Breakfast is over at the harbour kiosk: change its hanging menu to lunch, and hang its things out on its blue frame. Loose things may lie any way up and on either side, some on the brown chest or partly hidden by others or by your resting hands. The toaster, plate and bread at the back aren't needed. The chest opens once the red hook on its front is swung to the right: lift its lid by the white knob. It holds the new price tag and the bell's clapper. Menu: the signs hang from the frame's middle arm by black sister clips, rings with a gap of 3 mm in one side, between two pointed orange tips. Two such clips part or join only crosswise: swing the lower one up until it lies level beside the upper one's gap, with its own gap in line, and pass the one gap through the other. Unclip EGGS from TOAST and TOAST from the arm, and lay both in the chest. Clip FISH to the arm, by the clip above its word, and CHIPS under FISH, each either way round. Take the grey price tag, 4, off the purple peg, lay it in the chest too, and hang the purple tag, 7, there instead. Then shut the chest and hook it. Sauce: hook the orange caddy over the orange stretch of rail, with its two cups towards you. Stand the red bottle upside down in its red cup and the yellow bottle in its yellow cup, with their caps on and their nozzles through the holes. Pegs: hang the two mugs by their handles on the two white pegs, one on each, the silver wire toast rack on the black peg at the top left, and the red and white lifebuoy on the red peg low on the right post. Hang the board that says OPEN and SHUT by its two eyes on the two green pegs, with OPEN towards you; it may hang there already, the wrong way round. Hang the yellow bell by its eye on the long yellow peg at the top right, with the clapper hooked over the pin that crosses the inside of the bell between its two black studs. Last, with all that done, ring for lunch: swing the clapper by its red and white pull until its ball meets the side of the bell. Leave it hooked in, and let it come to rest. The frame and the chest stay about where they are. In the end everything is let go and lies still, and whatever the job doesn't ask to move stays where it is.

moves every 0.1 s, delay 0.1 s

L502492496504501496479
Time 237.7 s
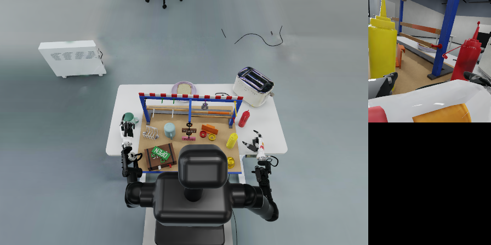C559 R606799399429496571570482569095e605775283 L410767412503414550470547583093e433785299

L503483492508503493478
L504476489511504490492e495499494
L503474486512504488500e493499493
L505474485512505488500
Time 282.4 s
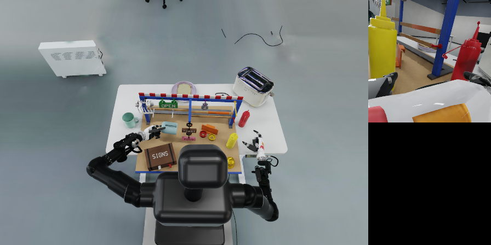C559 R606799399429496571570482569095e605775283 L468785407591478534499583556073e397738326

L500513514495495494490
L501514512495496494490
L501511510497497496490
L501506506498498498490
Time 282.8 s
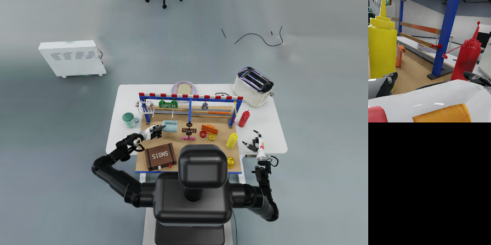C559 R606799399429496571570482569095e605775283 L468790412587473541502586551073e400742329

L501505505498498498490
L500506505499498498490
L500506505499498498490
L501506505498498497490
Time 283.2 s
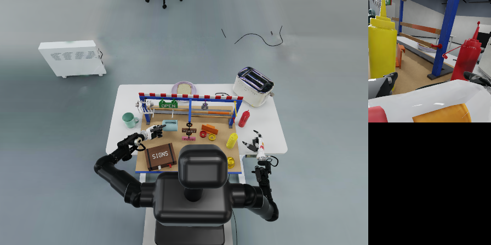C559 R606799399429496571570482569095e605775283 L469791414585472544503587550073e401744330

L501506505498499497490
L501506505498499498490
L500504504
L500502501
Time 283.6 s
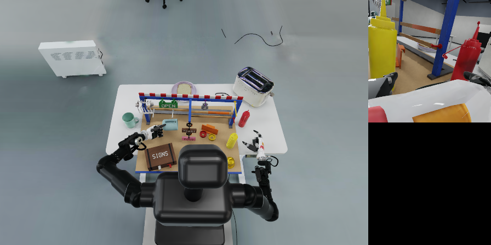C559 R606799399429496571570482569095e605775283 L469793416584470546505588548073e403746331

hold
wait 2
L501500508
L500499515
L501497519500500501490
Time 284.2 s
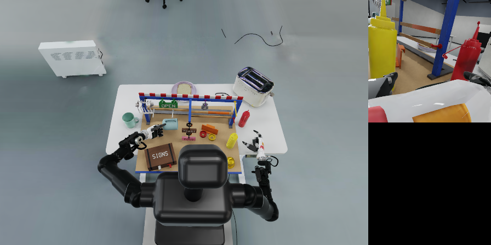C559 R606799399429496571570482569095e605775283 L469794418584470546505588548073e404746332

L501498518
L501498511
L500499509
L501500511
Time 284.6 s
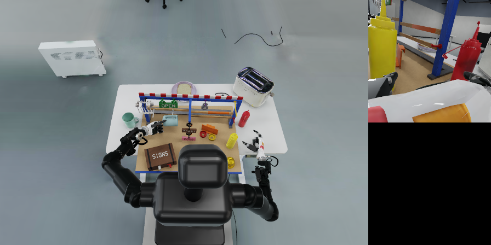C559 R606799399429496571570482569095e605775283 L469793425584471546504588547073e408747336

L501500511
L501500507
L498501503
L496503501
